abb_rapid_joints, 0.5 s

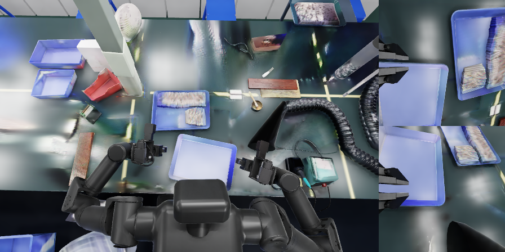R joints 33 -48 -19 -141 -125 47 -61, 272 -224 155, 38 31 -87, -14 -91 -39, 14. L joints -6 54 -13 -128 130 56 67, 326 168 156, 29 -35 -89, -16 -93 32, 13. Camera 64 26 1211, 35 1 -94, 2 -100 0
T_ROB_R: MoveAbsJ [32.7,-48.3,-19.4,-140.8,-125.1,47.2,-60.9], vmax, fine, tool0;
T_ROB_R: g_MoveTo 14.4;
T_ROB_L: MoveAbsJ [-5.6,53.6,-12.9,-127.5,130.2,56.3,67.0], vmax, fine, tool0;
T_ROB_L: g_MoveTo 13.3;

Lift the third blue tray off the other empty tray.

T_ROB_R: MoveAbsJ [38.8,-44.5,-23.2,-142.4,-121.8,49.5,-58.9], vmax, fine, tool0;
T_ROB_R: g_MoveTo 13.1;
T_ROB_L: MoveAbsJ [-2.9,52.9,-13.2,-129.1,128.1,55.9,66.9], vmax, fine, tool0;
T_ROB_L: g_MoveTo 12.8;
